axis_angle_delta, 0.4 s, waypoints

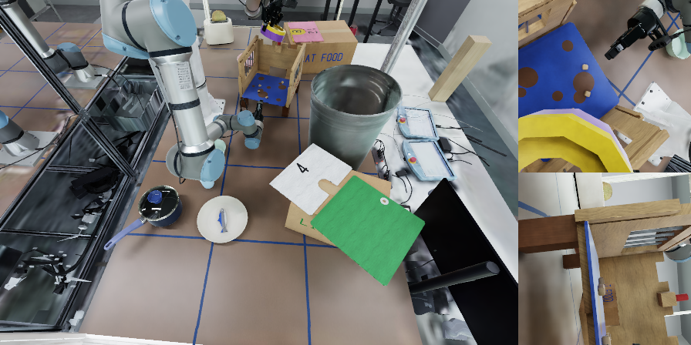R 366 -37 123, 13 99 2, 10 -3 99, 22. L 385 178 429, -36 -19 -91, -70 -59 40, 35. Camera 413 -1126 991, -3 57 -82, 100 5 0

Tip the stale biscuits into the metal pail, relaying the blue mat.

right position: -0.4 1.1 -2.2; rotation: -0.32 -0.93 -0.19 6.2; gripper: 2.2
left position: -3.1 -1.5 -4.6; rotation: 0.37 -0.85 -0.39 26.1; gripper: 0.0
